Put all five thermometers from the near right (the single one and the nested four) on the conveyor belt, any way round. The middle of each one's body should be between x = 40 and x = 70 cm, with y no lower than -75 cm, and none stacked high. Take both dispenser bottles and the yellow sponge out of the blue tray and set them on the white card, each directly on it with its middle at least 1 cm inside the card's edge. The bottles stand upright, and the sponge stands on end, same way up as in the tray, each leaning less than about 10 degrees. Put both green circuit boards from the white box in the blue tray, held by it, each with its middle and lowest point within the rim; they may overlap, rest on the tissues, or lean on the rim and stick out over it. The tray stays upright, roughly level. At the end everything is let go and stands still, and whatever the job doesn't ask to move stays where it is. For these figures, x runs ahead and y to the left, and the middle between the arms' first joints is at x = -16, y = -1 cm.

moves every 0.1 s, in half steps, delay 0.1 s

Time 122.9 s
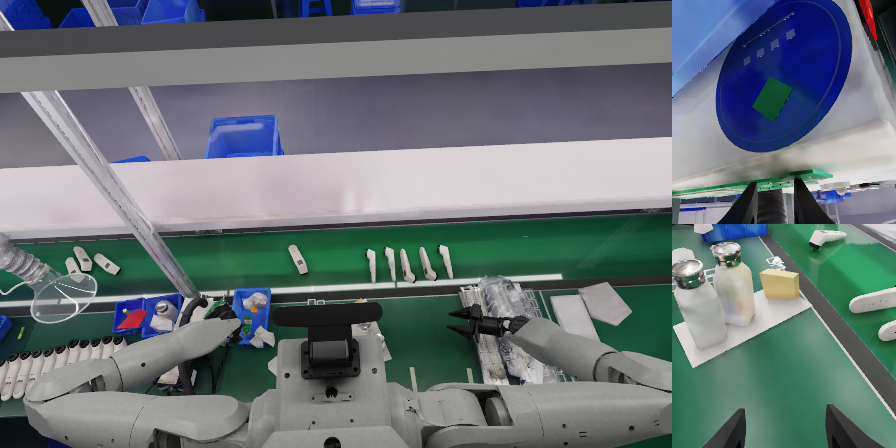C555 R582809369412537528530499595041e651706287 L381821375448577538433490427019e338731289

hold
hold
L502502499
L500500500
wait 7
L500484500
L501468502
L500466504501488497517
L503470512502478496517
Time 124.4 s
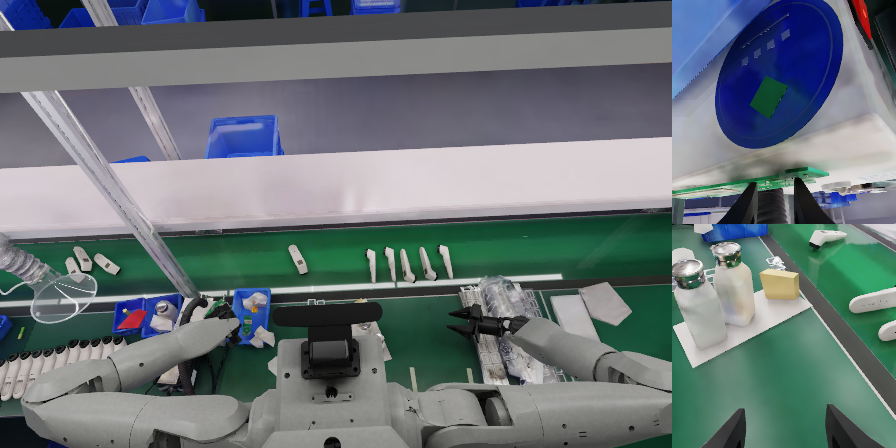C555 R582809369412537528530499595041e651706287 L381820374449578536433490427023e338730289

L510474524502466492510
L516478530502456487500
L516480535503452486500
L516480535503452486500
L513482529502454487500
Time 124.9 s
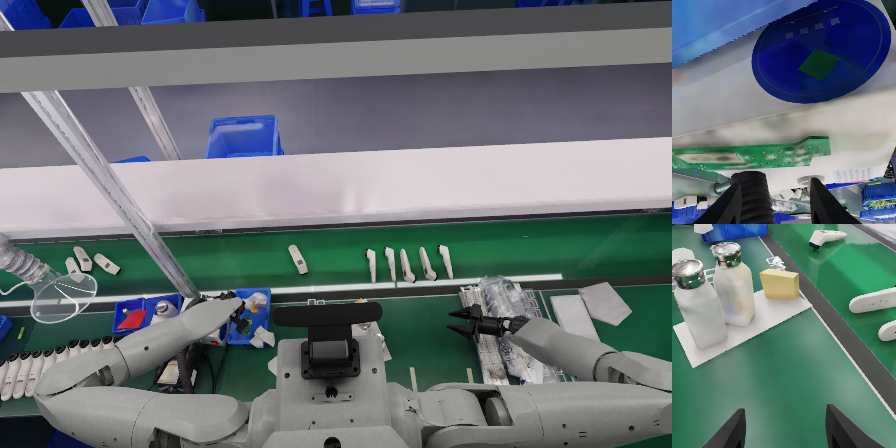C555 R582809369412537528530499595042e651706287 L382816376447583516462493408036e340733295

L512482528502456487500
L510482524501468490500
L509486518501478495500
L505488511501488497500
L505490509
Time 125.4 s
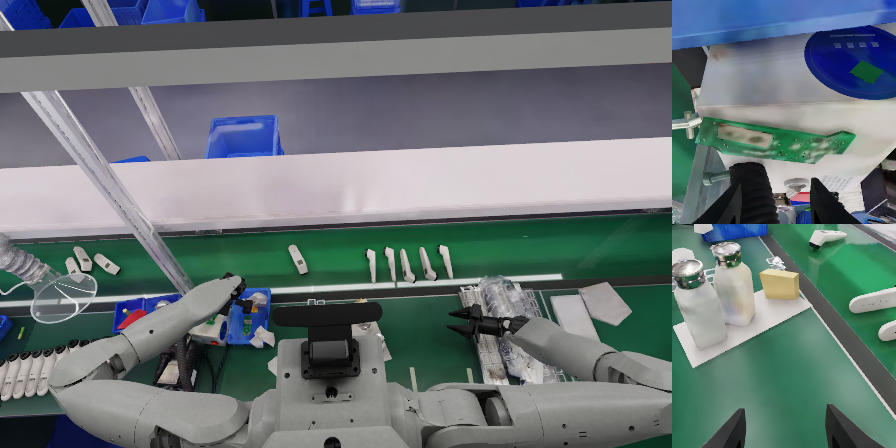C555 R582809369412537528530499595042e651706287 L384814380451587500491495401036e343736301

L503492505
L502490508
L502490508
L504490507
L503492505
L502496503
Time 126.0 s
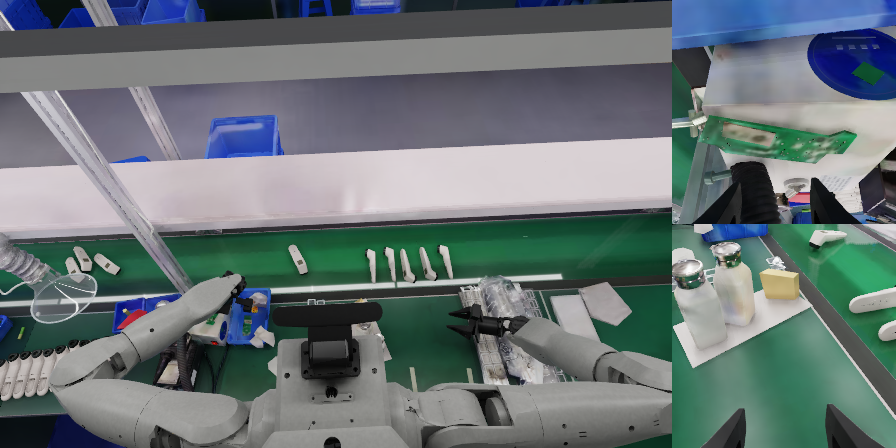C555 R582809369412537528530499595042e651706287 L384814381451587499492495400036e344736302

hold
hold
L490516499
L477534497
L476540496
L479540489
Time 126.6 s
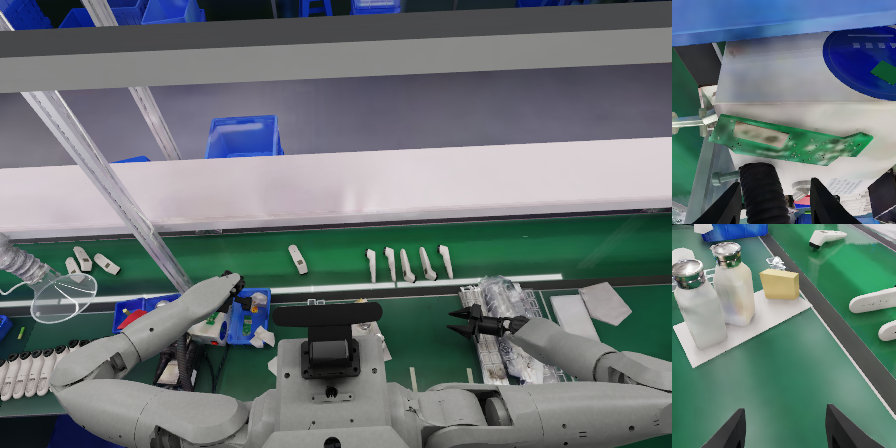C555 R582809369412537528530499595042e651706287 L382816383452588501492497400036e344737302

L490530492
L496524493
L500514496
L500510496
L500506496
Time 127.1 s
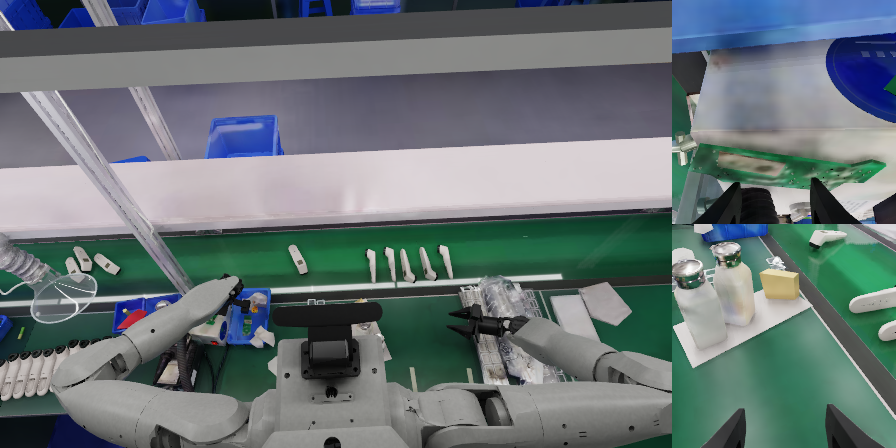C555 R582809369412537528530499595042e651706287 L380820382452587500493496400036e344738301

L500506496
L500506496
L500506496
L500506496
L499504498
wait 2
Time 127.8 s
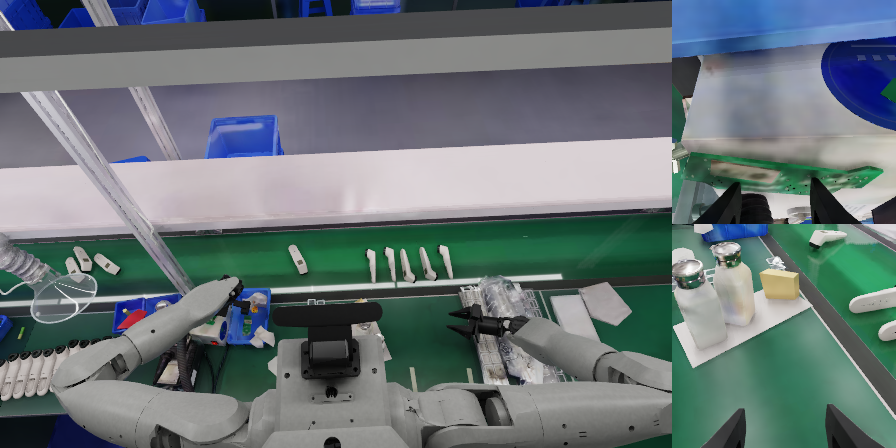C555 R582809369412537528530499595042e651706287 L380821382452587500493496400036e344738301

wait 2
L500502500
L502508499
L502512499
L502512499
L499510491501502502500
L497510480501504502500
L495508473500514504500
L493510465499520505500
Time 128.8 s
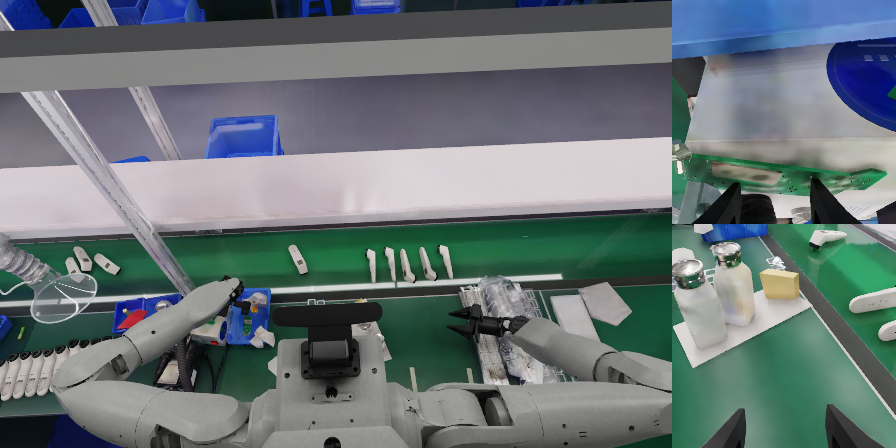C555 R582809369412537528530499595042e651706287 L380821382451587503490498401036e344738300

L491510451496524509500
L492512444495526510500
L492514441494528506500
L494512440493526500500
L500512439492526498500
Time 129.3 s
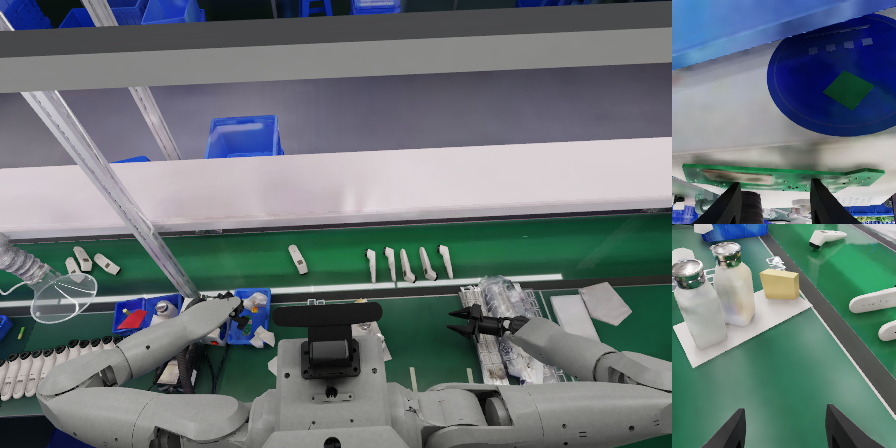C555 R582809369412537528530499595042e651706287 L380821376448583519465500406036e340734294

L507514442493528500500
L515514467492528498500
L519514489491526496500
L516514495493516497500
L513510502495516496500
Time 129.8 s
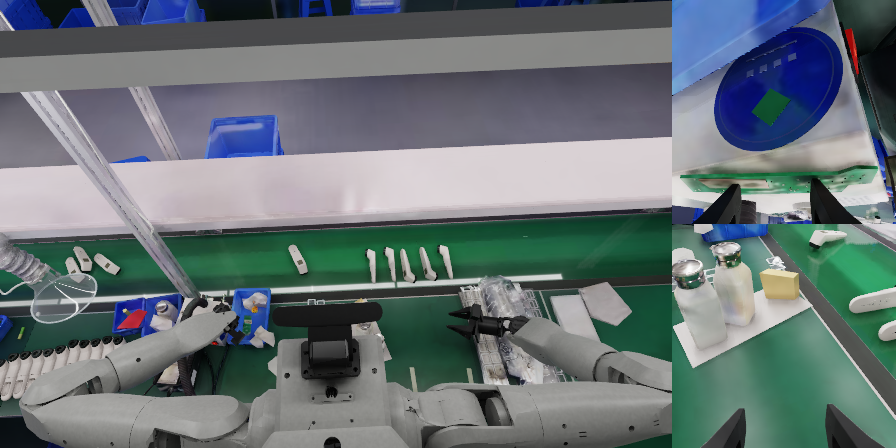C555 R582809369412537528530499595042e651706287 L381821371453584527445496416036e338730287

L514510508495518496500
L512508509497518495500
L507506507498514497500
L504506507498512497500
L502508508496512498500
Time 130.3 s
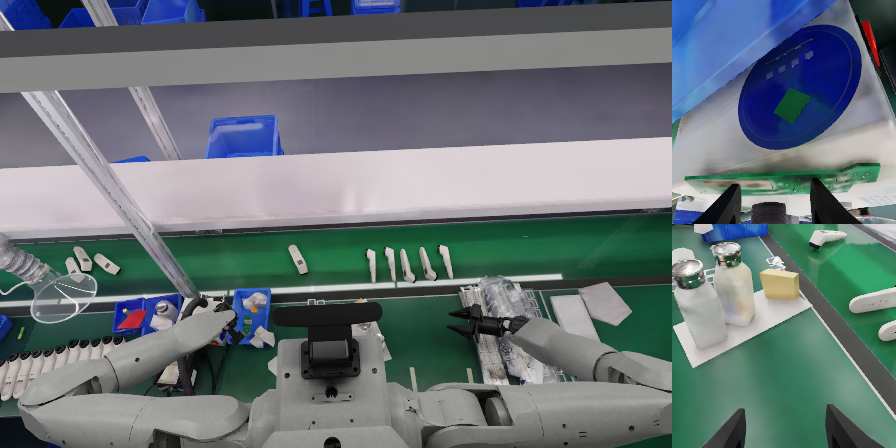C555 R582809369412537528530499595042e651706287 L383821374458585531435496424036e337729287

L502508511497512499500
L500506507499506498500
L498506501
L499506498
L501506497
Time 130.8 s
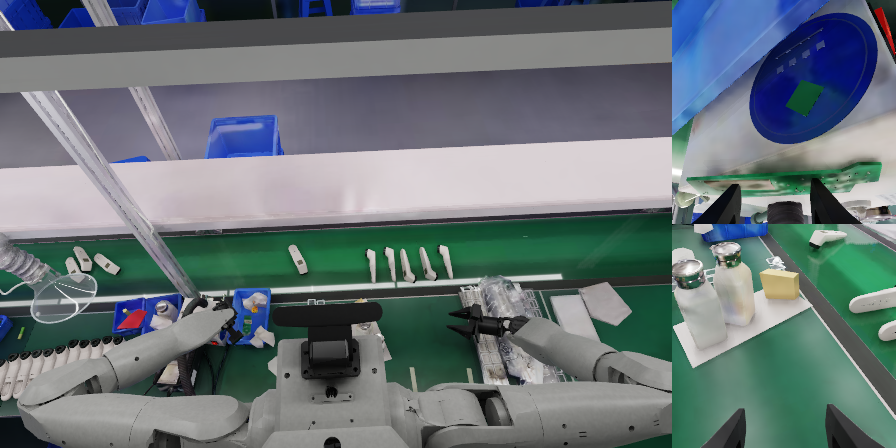C555 R582809369412537528530499595042e651706287 L384821376461586533430496428036e337728287

L499506498
L500500500
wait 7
L500482500
L502462499
L502466499501482497540
L499474503503464493540
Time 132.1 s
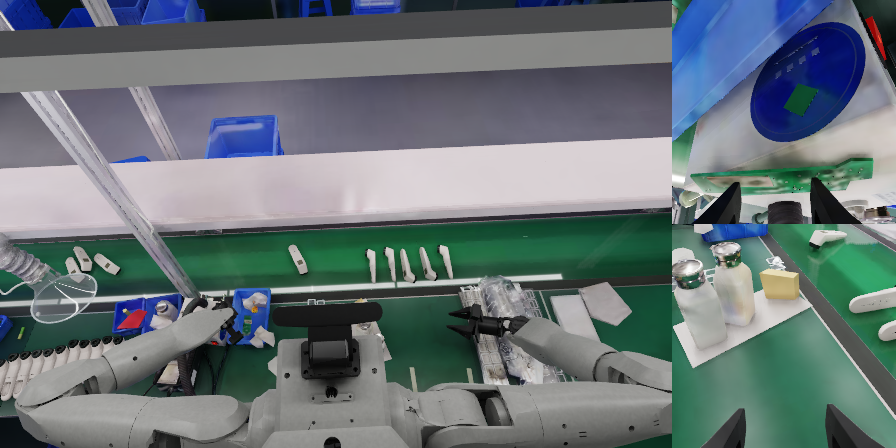C555 R582809369412537528530499595042e651706287 L385820374462587530431495427043e337728288

L504482510503450489535
L511484510501444486516
L513484511501442486506
L512482512501442486500
L510484508500442484500
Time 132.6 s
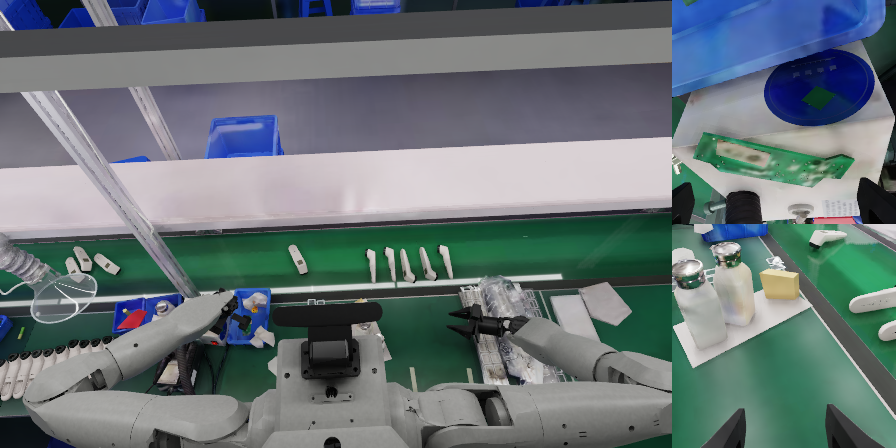C555 R582809369412537528530499595042e651706287 L386816374463592511471500404085e338730292

L510484508501442486500
L509486506499444487500
L509488504499446487500
L507490503498460489500
L504494500499472494500e508530490
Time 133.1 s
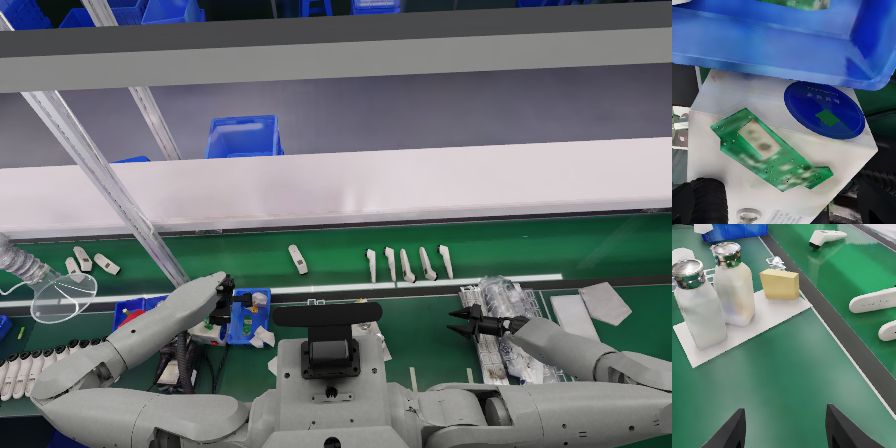C555 R582809369412537528530499595042e651706287 L389813376474597495520501402085e340732295

L503498498499486498500e507528489
L504504495499492498500e506522491
L506512487
L504506491
hold
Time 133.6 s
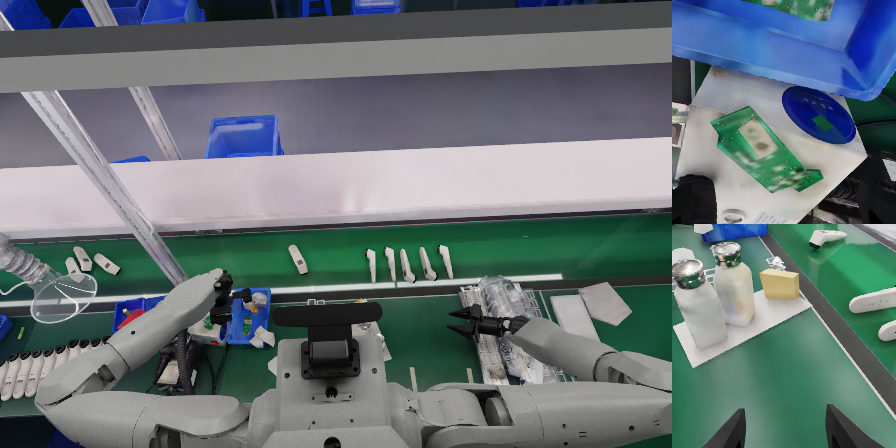C555 R582809369412537528530499595042e651706287 L389813375477597492528499404085e341735294

L499496503
L499496503
hold
L489514505
L477532505499502503500
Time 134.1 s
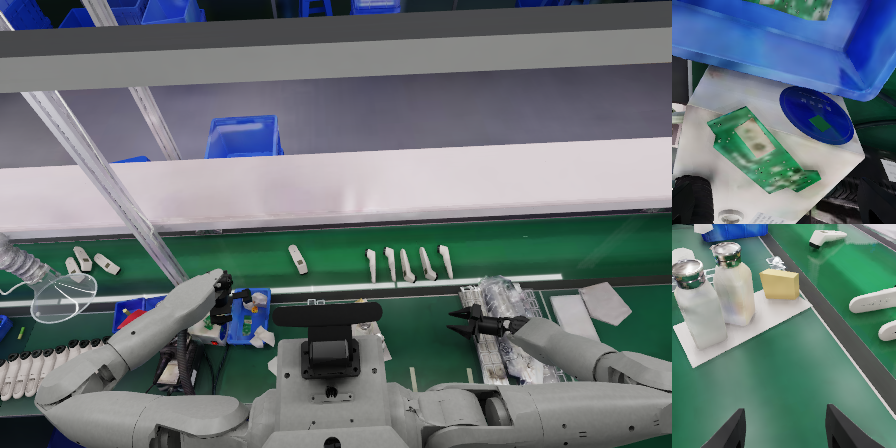C555 R582809369412537528530499595042e651706287 L389813375477597492529499404085e341736294

L473542502
L480542498
L491534496
L494526494
L499518498
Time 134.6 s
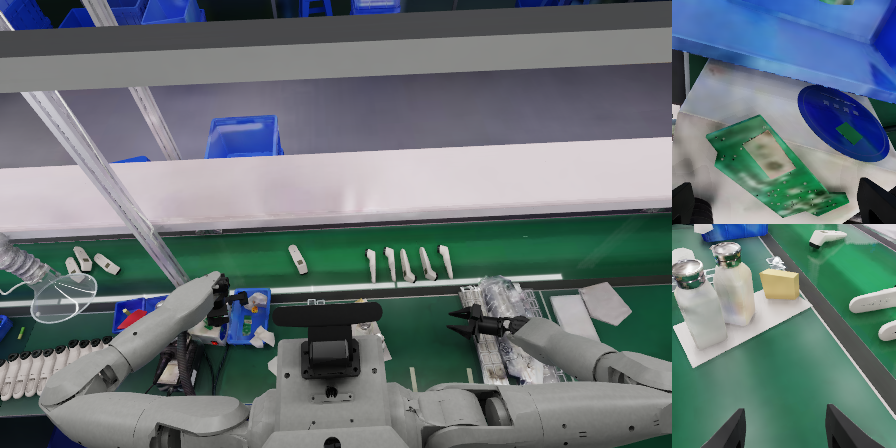C555 R582809369412537528530499595042e651706287 L384820376476597492529499404085e342738293

L499514498
L500508500
L502504499
hold
hold
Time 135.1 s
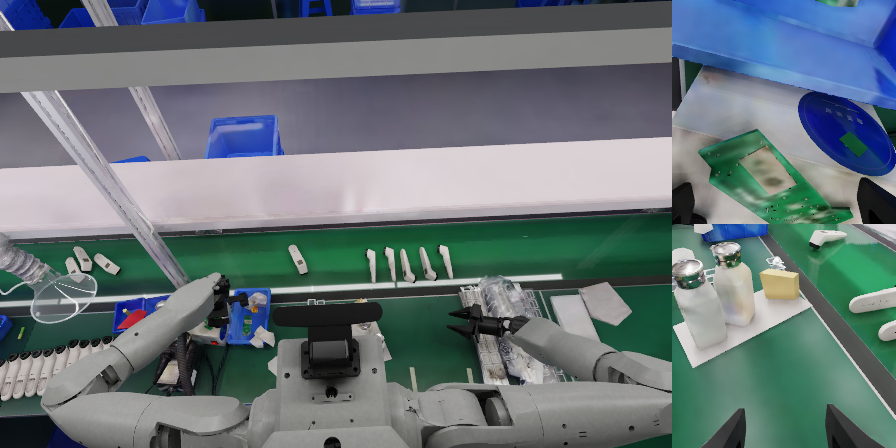C555 R582809369412537528530499595042e651706287 L384822376476597492529499404085e342739293

L502504499501500502465
L502506499501500502465
L500504500503502501479
L498502504
L499504503503510501500
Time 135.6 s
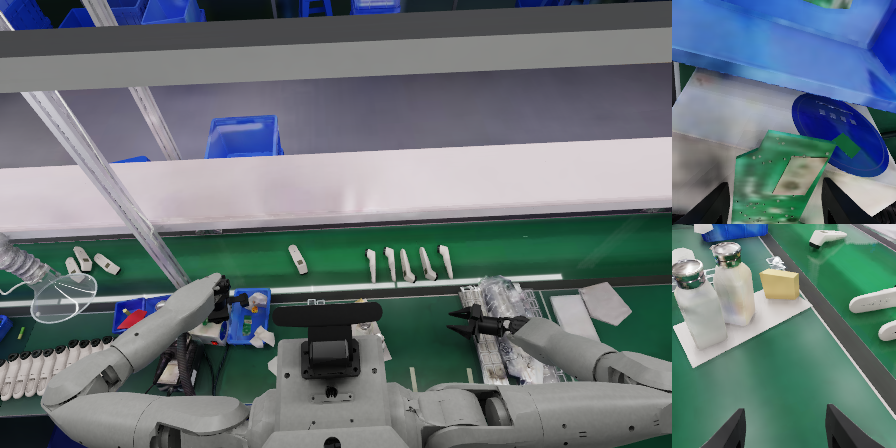C555 R582809369412537528530499595042e651706287 L384822376476597491529498404049e342739293

L501504502501516502500
L502504499501526502500
L503502498501532502500
L502500496501534502500
L501500495500534500500
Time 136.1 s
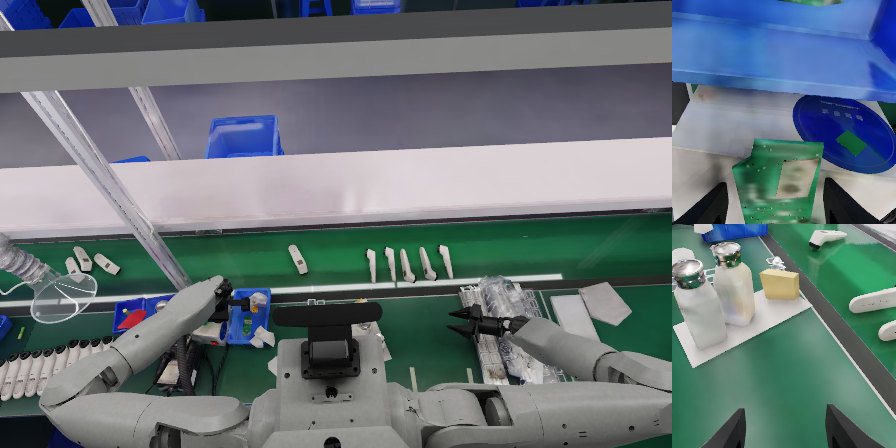C555 R582809369412537528530499595042e651706287 L385822377474597497510500400050e342738292

L500502493500532500500
L500500493498530501500e495498484
L499504491498524501500e499502487
L502510487498516501500
L499506491498508501500
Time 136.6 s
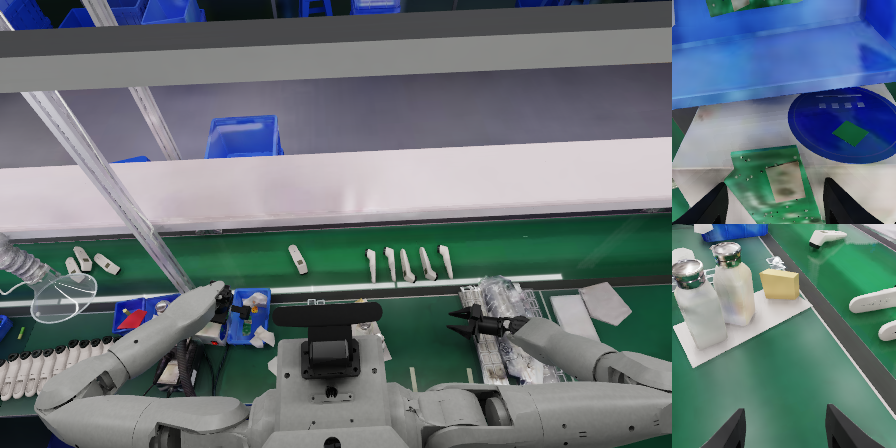C555 R582809369412537528530499595042e651706287 L386822377474597505485501401050e341737290

L499506491
L498506492
L498506492
L500500500500500500500
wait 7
L496500498499490498507
L493502497498480497507
L491502496498468497505
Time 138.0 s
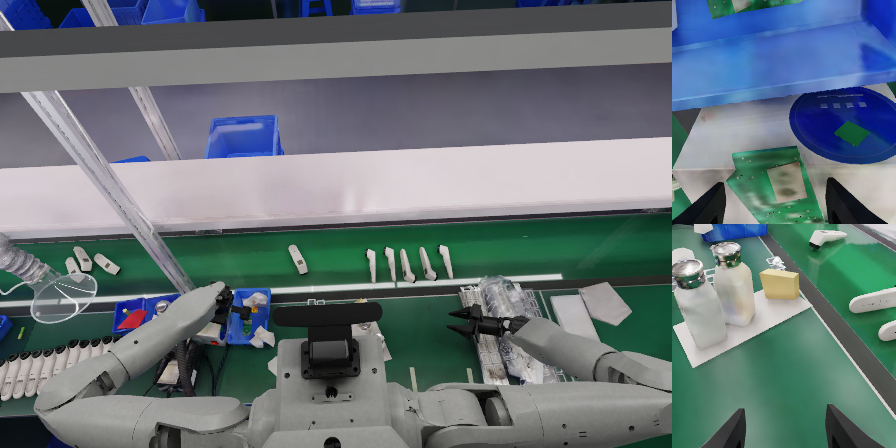C555 R582809369412537528530499595042e651706287 L386822377475597505486501401054e341737290

L485502495498464497500
L490502499498470497500
L491502501498478497500
L496502500499488498479
L497502502500496500479
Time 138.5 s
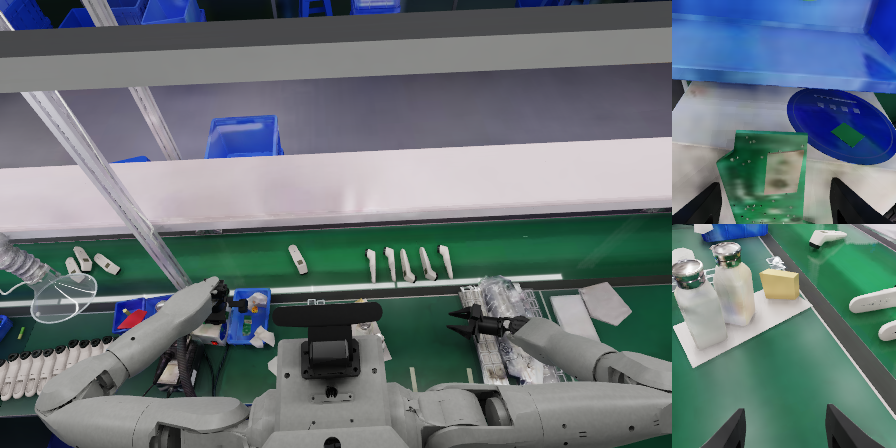C555 R582809369412537528530499595042e651706287 L384822376478597497509499400056e341738290

L499500503501500502489
L499500503500500500493
L499502503502500499493
L499502503500500500493
L502484503
L508466502
L521460504
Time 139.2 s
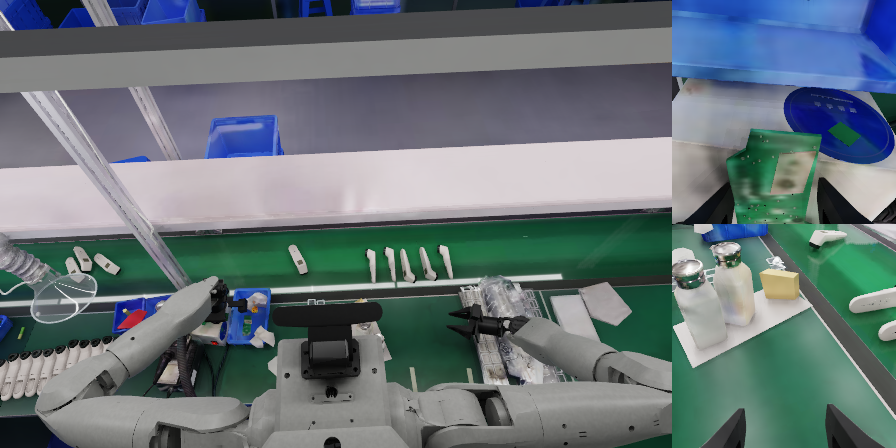C555 R582809369412537528530499595042e651706287 L384822375478597495511497401043e341738290

L529458508
L516472511
L505486509
L501492506
L501494506
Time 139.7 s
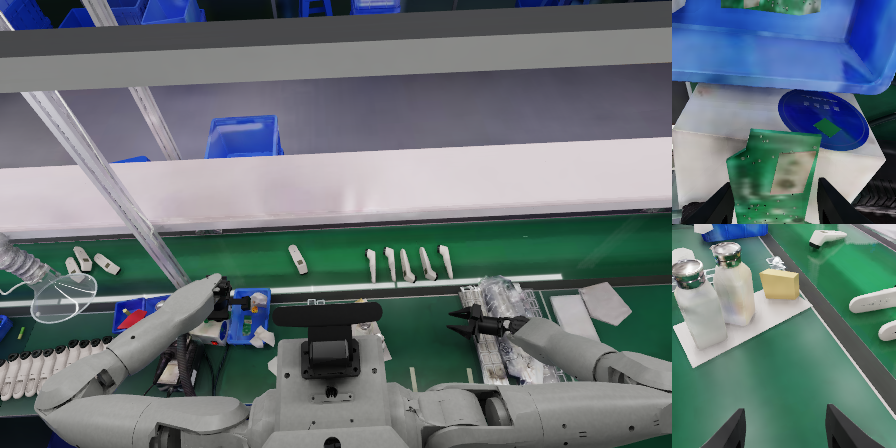C555 R582809369412537528530499595042e651706287 L388817375478597495511498401043e341737291

L502494503
L502494503
L500494504
L499496503
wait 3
L526500500502498496490
L554500500503496493490
L584502500504498491490
L600502500504498488490
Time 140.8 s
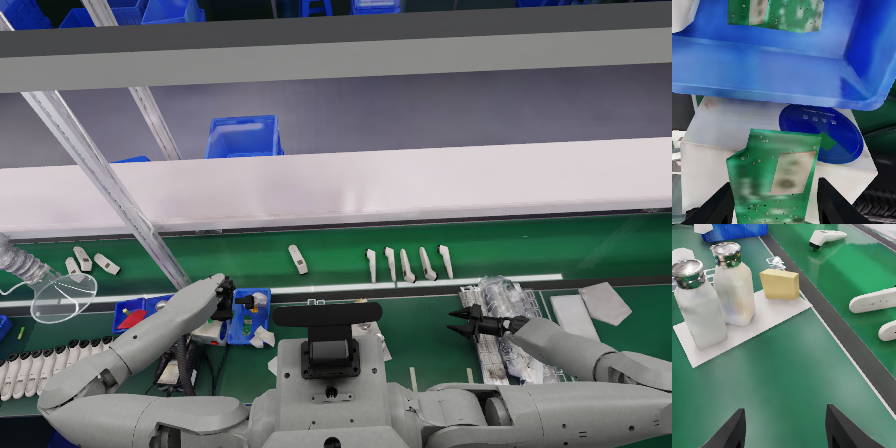C555 R582809369412537528530499595042e651706287 L393816375480598496514499401043e342739292

L596514500504498488490
L586528499503498489490
L553556498500500493490
L524582497
L504594491e531558481
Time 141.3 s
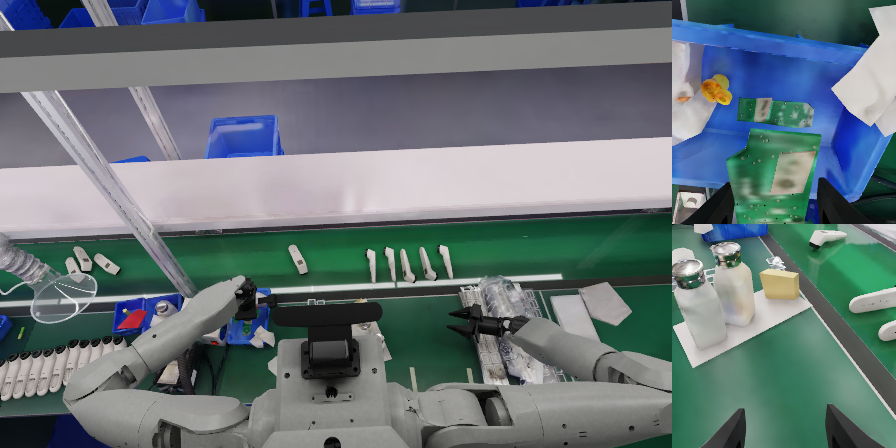C555 R582809369412537528530499595042e651706287 L412822377488599500515502401043e348749297

L500590488e530558477
L506578491
L507566489
L503552493
L501548497e523534484
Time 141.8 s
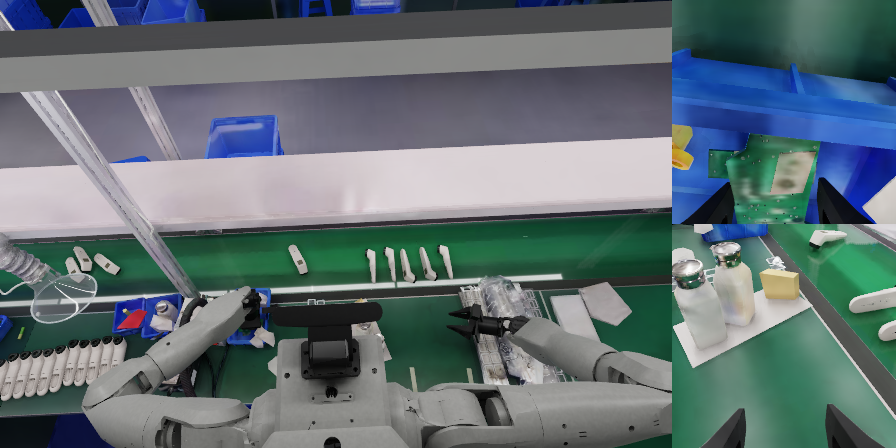C555 R582809369412537528530499595042e651706287 L412840376488599499515500401043e354759294

L502530496499500498514e518528487
L506518491499500498513
L507510489497500499509
L502502496
hold
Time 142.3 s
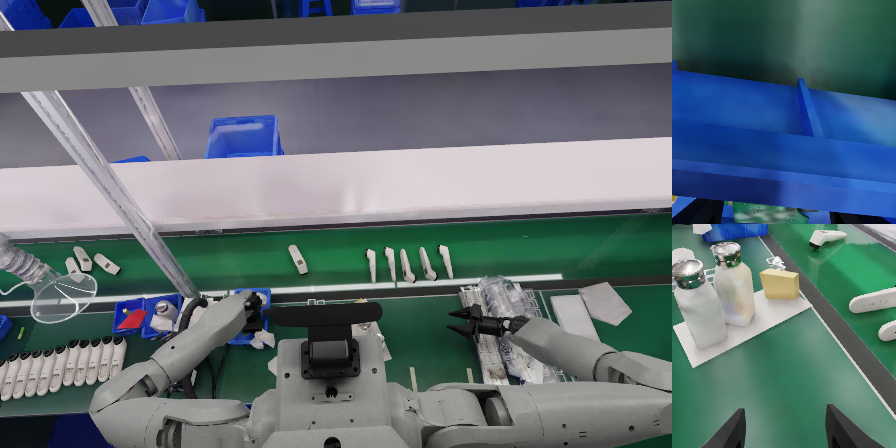C555 R582809369412537528530499595042e651706287 L411845376488599499516501401054e356763292

L501502497
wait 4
L500480500
L500456500
L498428501
L493412507e477470497
L493404511507500484500e473470475
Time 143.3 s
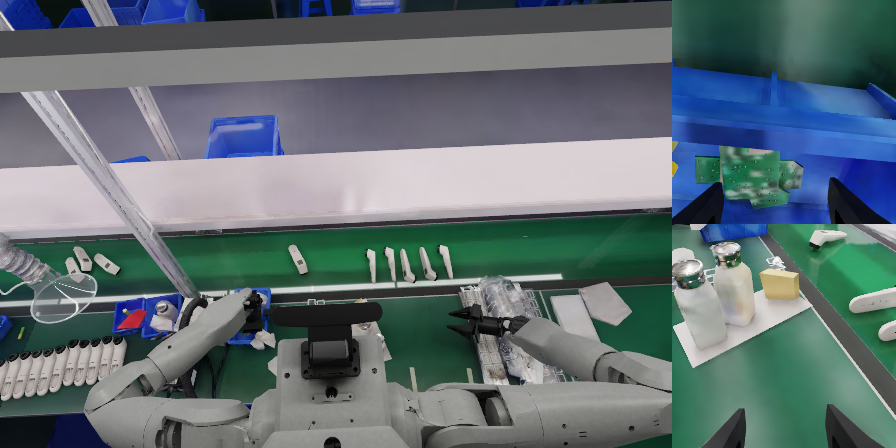C555 R582809369412537528530499595042e651706287 L413836374488599497515498401054e354760292

L496408509510500466500
L491440489503500470500
L489470478497500480500
L501490486498502489500
L502498492
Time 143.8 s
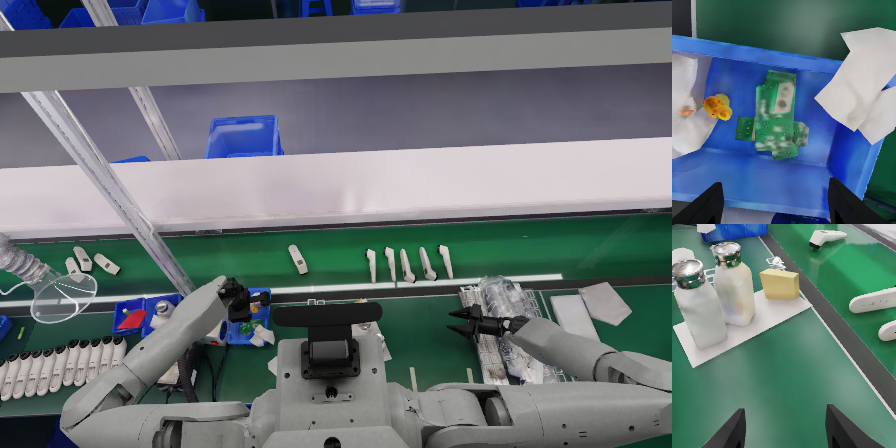C555 R582809369412537528530499595042e651706287 L412818376510600501516500401054e348753286

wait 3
L497498502
hold
Le504506495
Le504508495
hold
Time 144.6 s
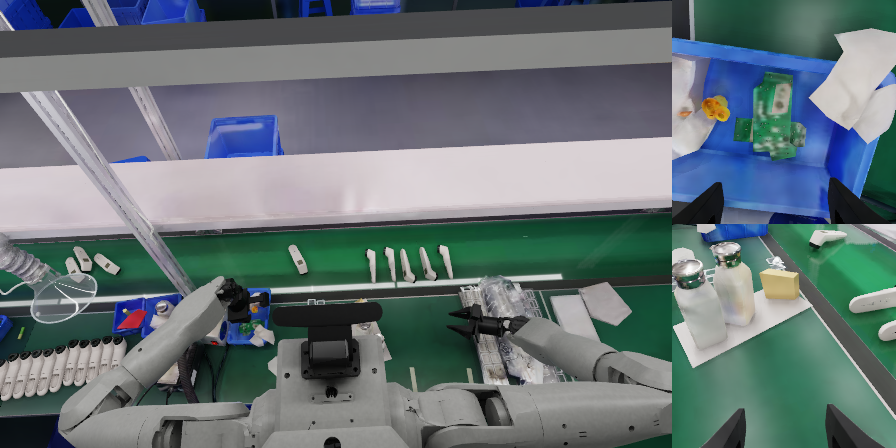C555 R582809369412537528530499595042e651706287 L411817376510599503515501401054e348753284

L506502499
L503502498
hold
hold
hold
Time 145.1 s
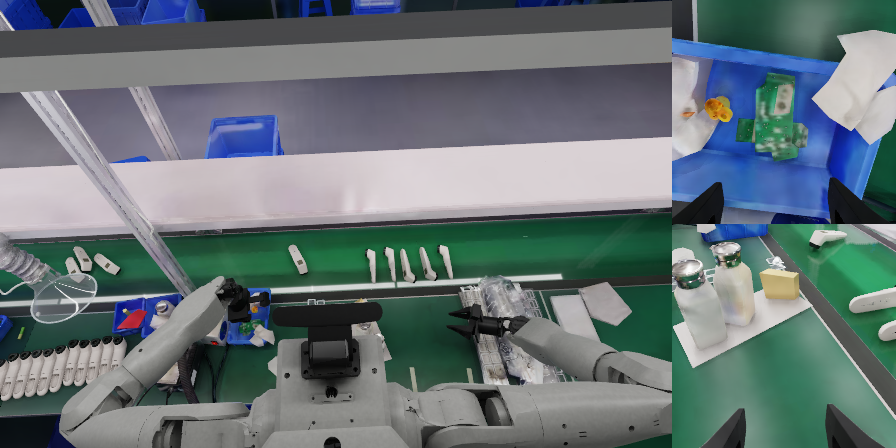C555 R582809369412537528530499595042e651706287 L412817376510599503515501401054e348753284

hold
hold
hold
hold
hold
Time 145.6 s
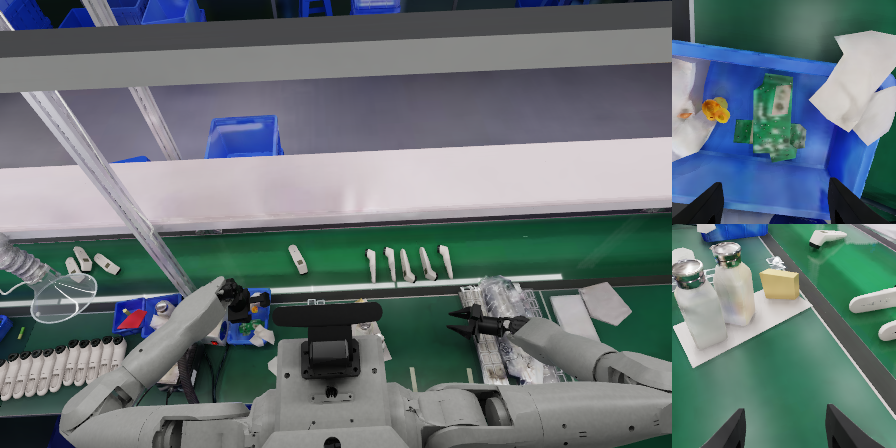C555 R582809369412537528530499595042e651706287 L412818376510599502515501401054e348754284

hold
hold
hold
hold
hold
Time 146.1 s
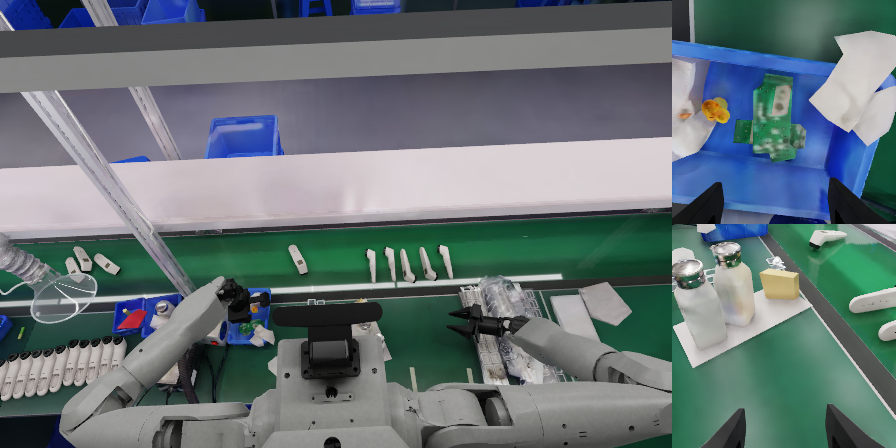C555 R582809369412537528530499595042e651706287 L412818376510599502515501401054e348754284

hold
hold
hold
hold
hold
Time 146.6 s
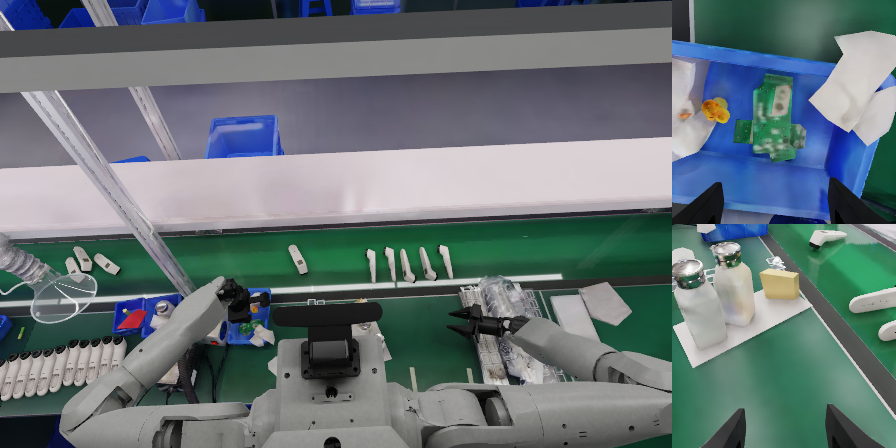C555 R582809369412537528530499595042e651706287 L412818376510599502515501401054e348754284

done
